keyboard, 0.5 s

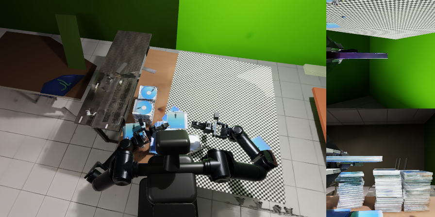R 200 1131 511, -97 0 24, 0 100 0, 24. L 15 1126 501, 89 0 45, 0 -100 0, 10. Camera 1365, -1 87 49, 100 1 0

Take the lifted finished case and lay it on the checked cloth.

L> d12 f3 e1 x10
